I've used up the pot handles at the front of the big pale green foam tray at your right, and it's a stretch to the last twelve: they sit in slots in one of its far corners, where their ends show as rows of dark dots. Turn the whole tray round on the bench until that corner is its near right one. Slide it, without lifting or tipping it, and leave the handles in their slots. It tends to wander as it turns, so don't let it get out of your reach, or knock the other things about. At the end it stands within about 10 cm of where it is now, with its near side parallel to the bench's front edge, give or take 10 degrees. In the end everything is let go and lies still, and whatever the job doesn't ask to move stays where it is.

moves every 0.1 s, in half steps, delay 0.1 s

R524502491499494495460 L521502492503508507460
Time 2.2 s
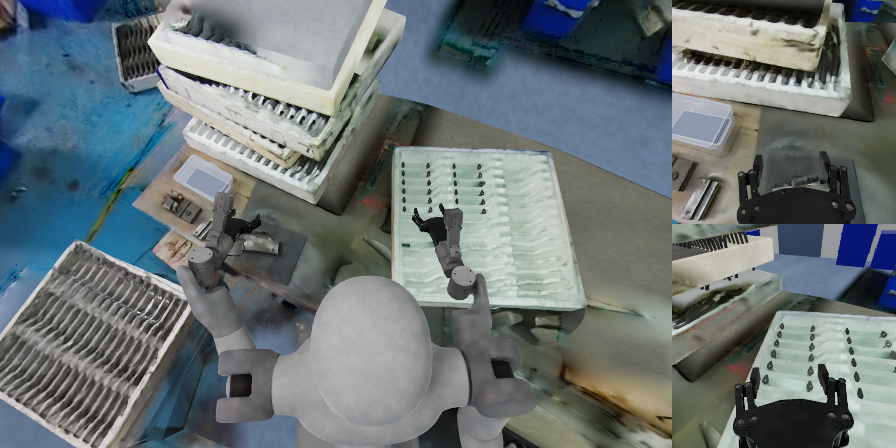C569 R559773368483530594598501518071e577759226 L425771364520559578597498476071e439764246

R545506483496490488460 L544502485507516511460
R577510474494486480460 L570508477510526518460
R591512466492480474460 L582510472513532522461
R610514461491478469472 L594514472513536524473
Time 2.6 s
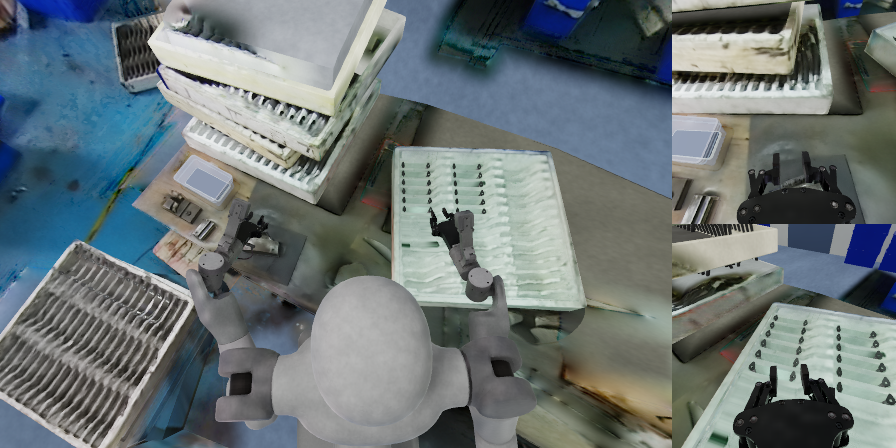C569 R570773364477535591596493527020e586755224 L436771361526556579592510463019e440763240

R615518460489478468488 L600514474515538525490e485488451
R619518457489478468500 L602514478515540525500e477488461
R619518457488476469500 L603516480514542527500
R619518457488476469500 L602514486517542526500
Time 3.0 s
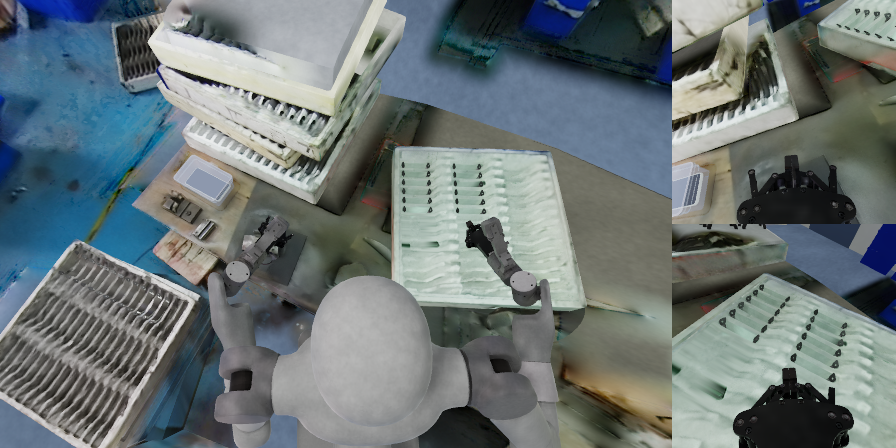C569 R592776356470546584586475544000e604745221 L456773357537553576575532441000e438762232

R619516457489478468500 L601514491517540526500
R619518457487478467500 L599518494516540528500
R619518457488478469500 L600514500517542526500
R619516457488476469500 L596514507517540526500
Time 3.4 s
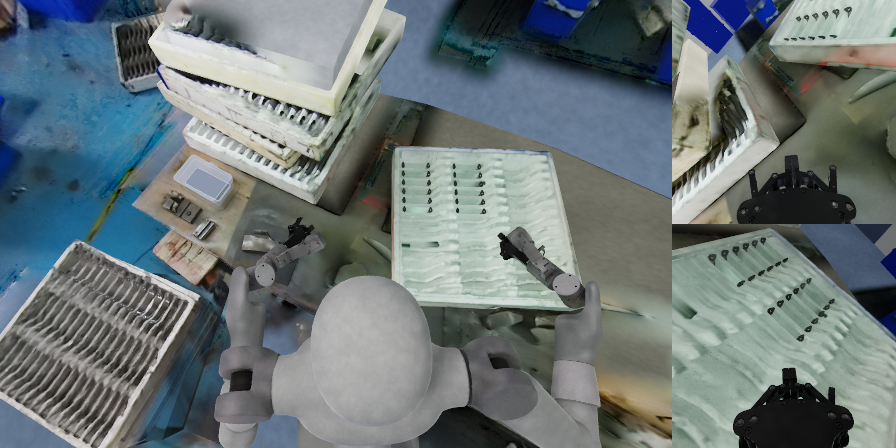C569 R615779347468559574570462560000e616733221 L477776355548553570546552428000e433761234

R619516457488476469500 L596514511517540526500
R620514460488478469500 L597514517518540525500
R620514460488478469500 L594516522518540527500
R618514459490478470500 L594518526518542527500
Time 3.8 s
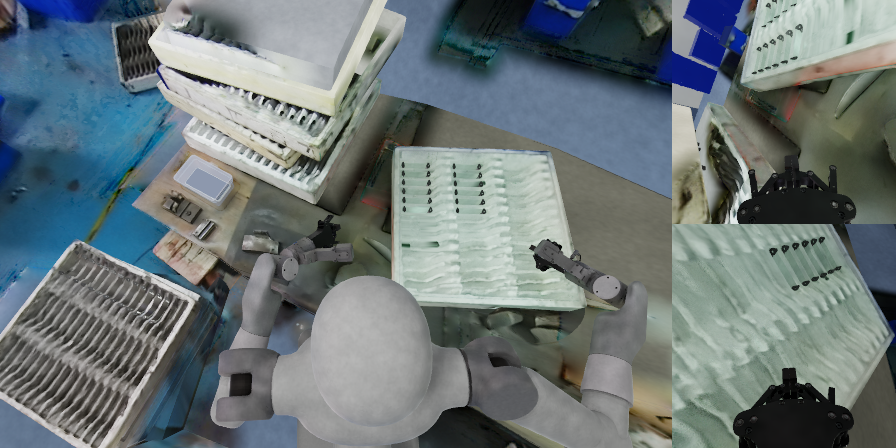C569 R639782339470571564548454575000e624723225 L497779358557555561513567427000e430761246

R618512459490478470500 L594516531517542526500
R618514459488478469500 L592516537517540526500
R617512461490478470500 L593516540518540527500
R607510466490480473500 L584516539518536525500
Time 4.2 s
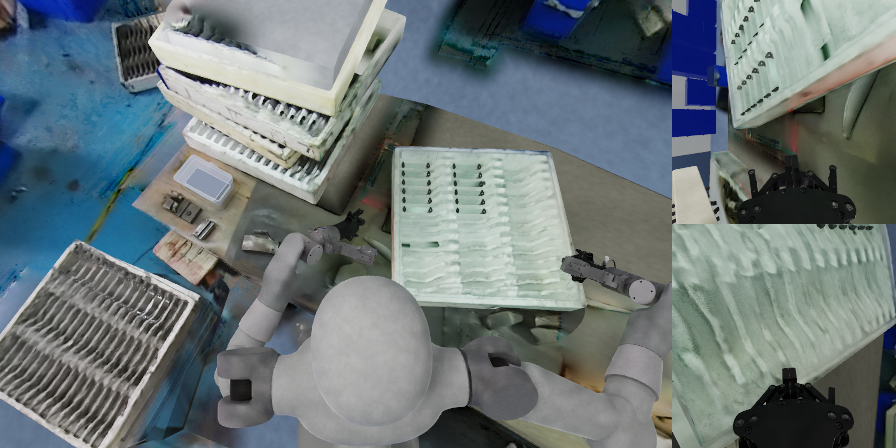C569 R663786330476581553523452584000e630716233 L516784364562560550478575438000e433760265

R599508471491482476500 L575514538515534521500
R578504479494484480500 L558510535511526516500
R563500484496488484500 L544506531510520515500
R534498495498494492500 L525504517505510508500
